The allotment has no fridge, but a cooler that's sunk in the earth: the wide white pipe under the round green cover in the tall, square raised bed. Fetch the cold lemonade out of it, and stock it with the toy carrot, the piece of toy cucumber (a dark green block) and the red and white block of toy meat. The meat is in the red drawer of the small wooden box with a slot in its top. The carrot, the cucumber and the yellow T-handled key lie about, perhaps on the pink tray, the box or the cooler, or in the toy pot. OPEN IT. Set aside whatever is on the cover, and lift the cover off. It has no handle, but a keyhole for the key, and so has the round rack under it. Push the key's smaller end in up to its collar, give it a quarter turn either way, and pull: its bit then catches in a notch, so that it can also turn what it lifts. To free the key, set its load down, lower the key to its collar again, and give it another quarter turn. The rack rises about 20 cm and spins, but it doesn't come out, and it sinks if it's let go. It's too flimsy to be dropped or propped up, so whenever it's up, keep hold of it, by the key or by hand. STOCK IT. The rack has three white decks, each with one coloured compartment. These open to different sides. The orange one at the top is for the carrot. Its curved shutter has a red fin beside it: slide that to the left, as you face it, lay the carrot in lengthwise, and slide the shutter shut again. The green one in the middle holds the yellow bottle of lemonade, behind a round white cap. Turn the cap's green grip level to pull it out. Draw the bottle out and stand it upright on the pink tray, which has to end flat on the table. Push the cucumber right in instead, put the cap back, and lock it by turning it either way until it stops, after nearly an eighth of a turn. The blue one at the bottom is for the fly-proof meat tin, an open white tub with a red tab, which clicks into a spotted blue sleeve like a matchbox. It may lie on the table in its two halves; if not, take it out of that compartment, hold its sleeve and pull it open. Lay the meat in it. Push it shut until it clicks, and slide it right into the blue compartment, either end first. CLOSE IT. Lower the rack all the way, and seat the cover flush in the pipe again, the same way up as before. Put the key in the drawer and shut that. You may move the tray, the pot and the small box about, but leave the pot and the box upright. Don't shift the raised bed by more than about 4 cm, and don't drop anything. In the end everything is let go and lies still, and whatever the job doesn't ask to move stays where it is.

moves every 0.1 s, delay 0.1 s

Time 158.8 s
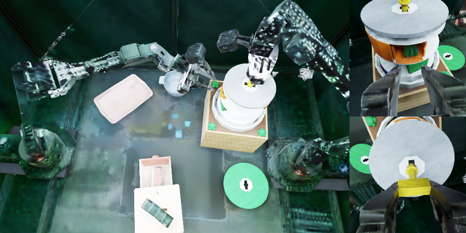C566 R557640345499600498531502595043 L532662352587537469466501406031

L492490505498501497500
L494493503498501497500
L496494501499502497500
R500501500500493500490 L496495501499502498500
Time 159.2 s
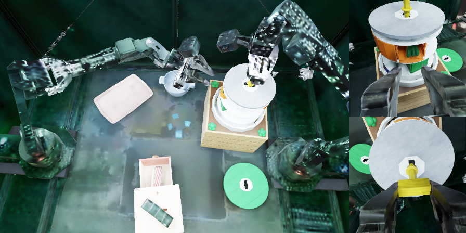C566 R557640345499600498531502595043 L530659354588533467465501406031

R499501500500486500490 L495496503499501498500
R500501499500481500490 L495495503499501498500
R500501500500486500490 L497496502
R500501500500475499490
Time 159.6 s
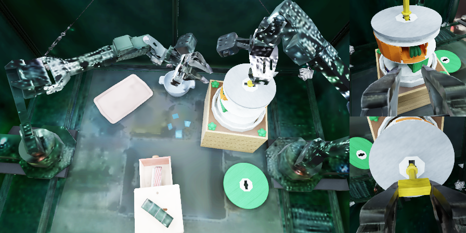C566 R557640345499600498516502599043 L528657356589530465463501407031

R500501500500461500490
R500501500500452500490
R500501500500450500490 L501500498
R500501499501450500490
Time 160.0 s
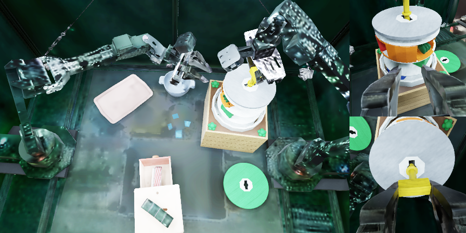C566 R557640345501600496467504594043 L528657356589530465463500407031

R500501500501450500490
R500501500501450501490
R500502501500450500490
R500502501501458500490 L501500498
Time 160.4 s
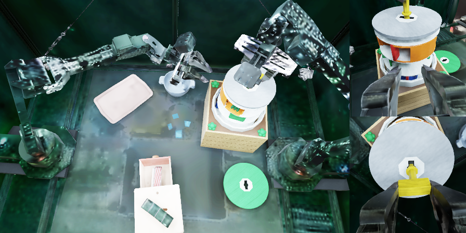C566 R556640345502600496417504555043 L528657356589530465463500407031

R500502500500465500490 L501500498
R500501500501480500490
R500501500501492500490
hold
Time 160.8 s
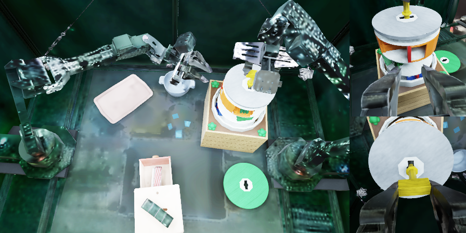C566 R556640345503600497402504522043 L528657356589530465463500407031

hold
hold
hold
hold
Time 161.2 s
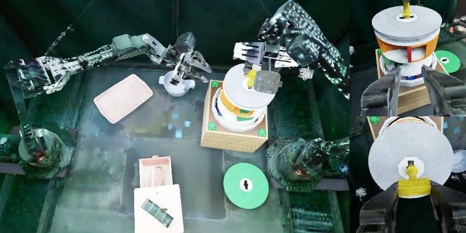C566 R556640345503600497402504521043 L528657356589530465463500407031

hold
hold
hold
hold
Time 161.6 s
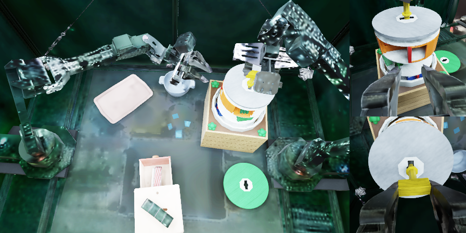C566 R556640345503600497402504520043 L528657356589530465463500407031

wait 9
L503500499
L507502498
L515506496
L521510493
L516512494
L515510494
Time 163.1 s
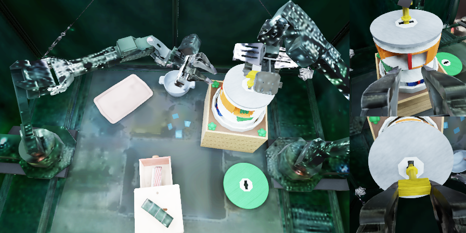C566 R556640345503600497402504520043 L532657354589529465463502407031

L515510496499499500500
L513510498
L512509498
L511509497
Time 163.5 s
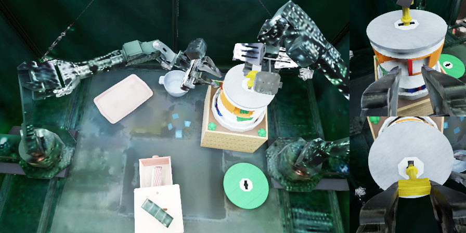C566 R556640345503600497402504520043 L536658352589529466464502407031

L510509499
L509508499
L509509499
L509509498
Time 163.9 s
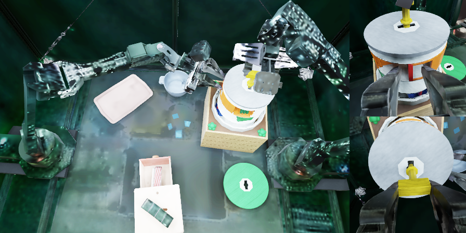C566 R556640345503600497402504520043 L539659351589528465463502407031

L507507498499500501484
L507508498499500501484
L504508501499500501491
L503506501
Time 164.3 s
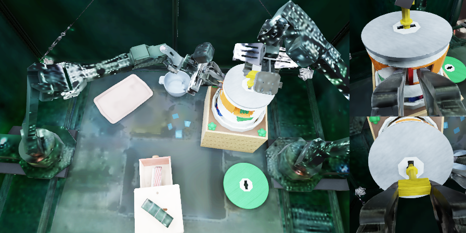C566 R556641345503600497402504520043 L541660350589528465463502407016

L502506501
L502506501
R500500501500506500490 L501506501
R500500501500512500490 L501506500
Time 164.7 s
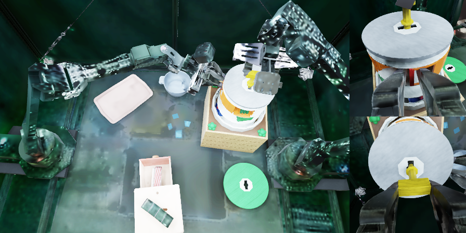C566 R556641345503600497402504521043 L541660350589528465463502407016

R500500501500520500490 L501505499
R501500500500525500490 L501503500
R500500500500528500490 L501503500
R500500500500528500490
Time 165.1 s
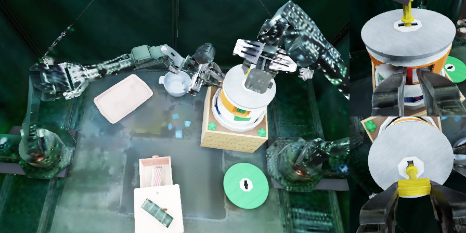C566 R556641345502600497410503544043 L542661350589529465464501407016

R500500500500528500490
R500500500500528500490
R500500499499528500490
R501500499499528499490
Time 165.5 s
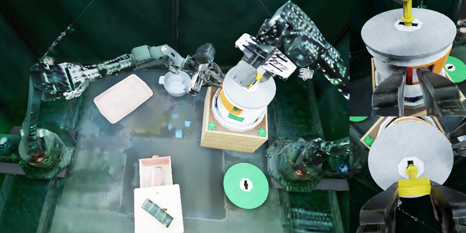C566 R556641345501600497431503573043 L542661350589529465464501407016

R500500499499528499490
R501498499500527500490
R501499499500524500490
R501498499500520500490
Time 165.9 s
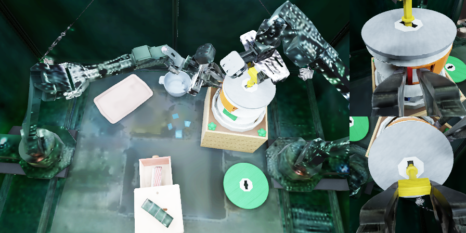C566 R556641345500600498460502591043 L542661351589529466464501407016

R501499499499512499490 L499499498
R501498499499506500490 L500498495
R501498499500504499490 L500499494
R501498499500504499490 L500499495
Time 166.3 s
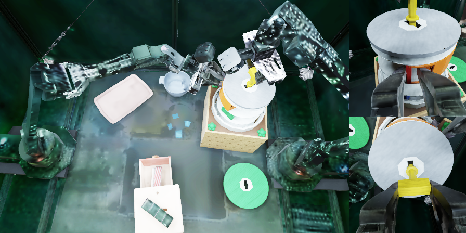C566 R556641345500600498470502595043 L542661352590529467465501406016

R502498499500504500490 L500498494
R502498500500503500490 L500499494
R502498500 L500498494
R502499500 L500500494
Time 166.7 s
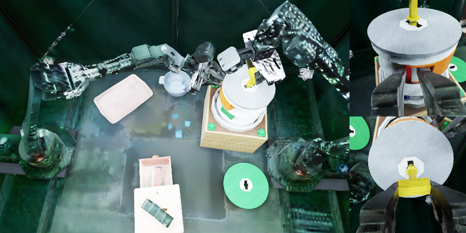C566 R556641345500600498471502596043 L542661352590529467465501406016

R502499500 L500499493
L500499493
R502499500 L500499493
L500499493
L500499494
L500501493
L495499494500502501504
L490497496
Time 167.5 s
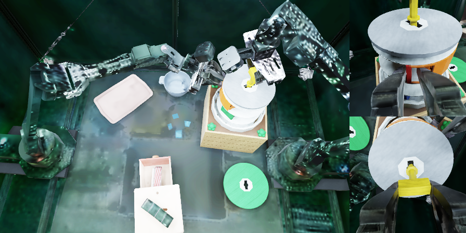C566 R556641345500600498473502596043 L542661352590529467465501406017

L480495500500501500500
L471491503
L470489498500495497507
L474488495501491494507
